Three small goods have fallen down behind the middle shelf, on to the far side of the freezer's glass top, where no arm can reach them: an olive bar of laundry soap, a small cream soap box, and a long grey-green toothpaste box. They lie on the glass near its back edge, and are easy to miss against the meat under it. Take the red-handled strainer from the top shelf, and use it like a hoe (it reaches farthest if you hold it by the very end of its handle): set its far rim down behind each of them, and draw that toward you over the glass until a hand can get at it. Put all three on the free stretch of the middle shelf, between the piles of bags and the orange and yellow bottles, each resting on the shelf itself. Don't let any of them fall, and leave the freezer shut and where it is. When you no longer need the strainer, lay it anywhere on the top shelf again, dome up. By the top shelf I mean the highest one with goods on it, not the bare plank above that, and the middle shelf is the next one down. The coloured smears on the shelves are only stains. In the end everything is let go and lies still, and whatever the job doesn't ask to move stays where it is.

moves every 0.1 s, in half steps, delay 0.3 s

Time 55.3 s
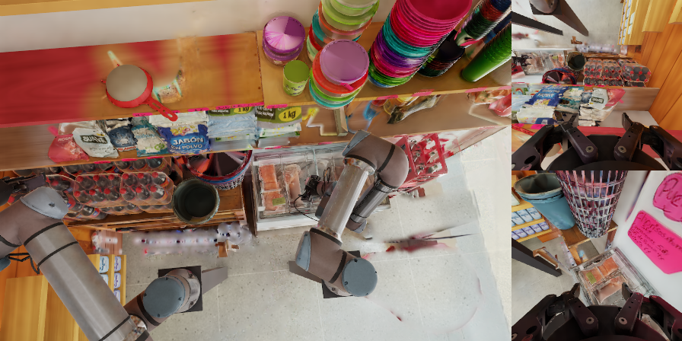C574 R562920342457588519537498593085 L349704302495587549401502488087

R424724496498436498500
R430720497498442498500
R436714497498448498500
R450704498498460498500
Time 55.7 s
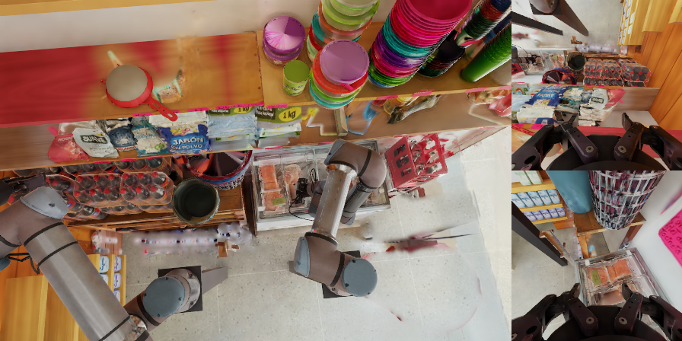C574 R553948342455589506512499599085 L349704302495587549401502488087

R464696497498470498500
R476666498498480498500
R486638499498488500500
R494594500
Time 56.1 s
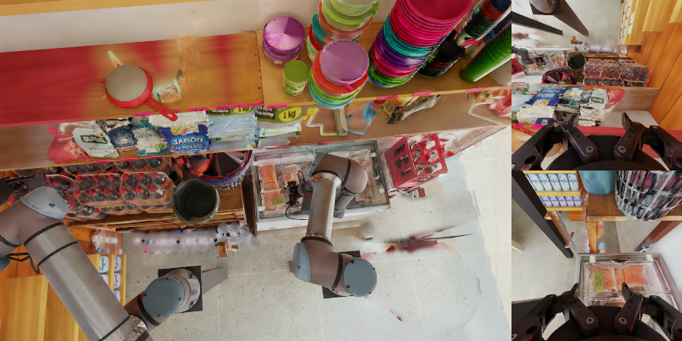C574 R545974342456590496490500599085 L349704302495587549401502488087

R498558500
R500530500
R500514500
R500506500
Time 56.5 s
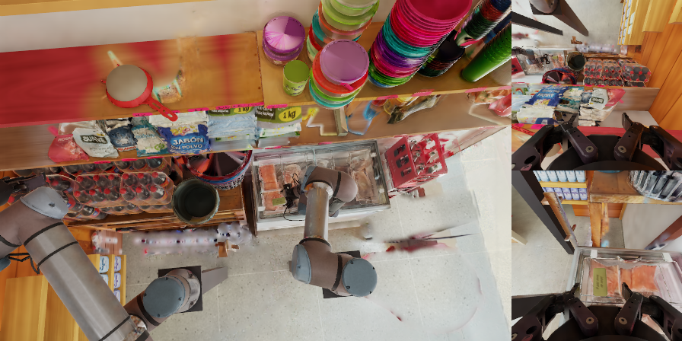C574 R543992341457590492483500599085 L349704302495587549401502488087

hold
hold
hold
hold
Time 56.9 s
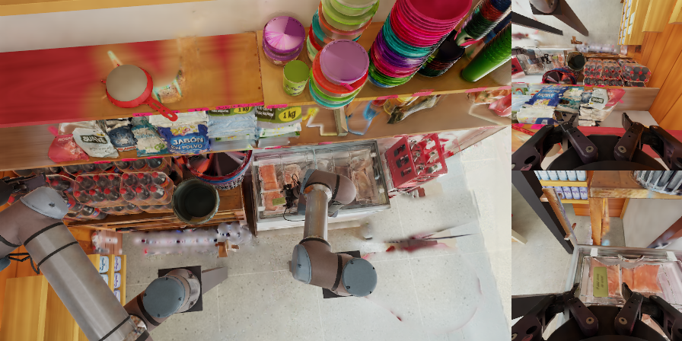C574 R543995341457590492483501598085 L349704302495587549401502488087

hold
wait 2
R502498504
hold
hold
